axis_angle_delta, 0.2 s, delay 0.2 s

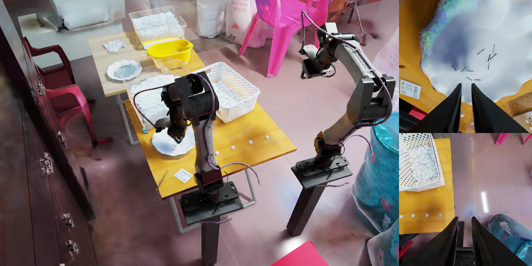R 274 -268 259, 48 2 -87, 3 -100 -1, 23. L 297 261 45, -1 0 -100, 89 -46 -1, 16. Camera -559 448 991, 66 -21 -72, -31 -95 -1

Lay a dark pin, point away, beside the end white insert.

right gripper: 2.3
left position: 0.0 -0.6 -0.6; rotation: 0.00 0.00 1.00 22.3; gripper: 1.5
